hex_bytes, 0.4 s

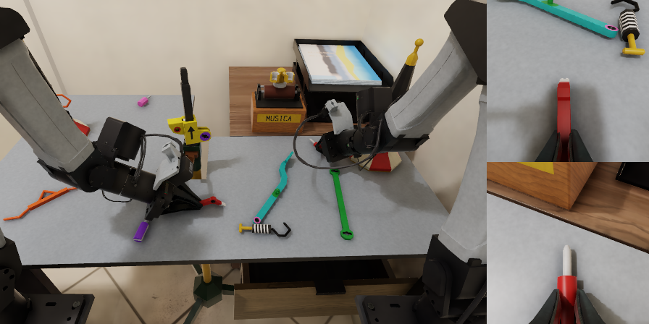R 212 459 590, -36 64 68, 89 1 46, 12. L -86 460 394, 85 52 9, 10 1 -100, 7. Camera 465, 2 66 75, 100 -3 0

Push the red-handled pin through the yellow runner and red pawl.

8F976271880B7F983EFFF9567B07058177D37E6FFF
